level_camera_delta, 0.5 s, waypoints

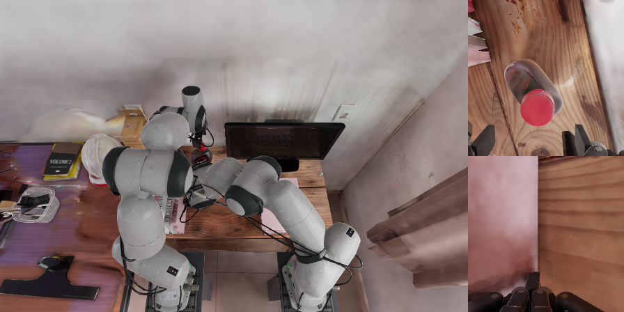R -262 1303 444, -57 82 0, 82 57 -1, 2. L -174 1048 702, -1 100 0, 26 0 97, 83. Camera 1327, -1 86 51, 100 1 0

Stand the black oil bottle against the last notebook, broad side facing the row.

R480502501500500500499 L489515504500501499495
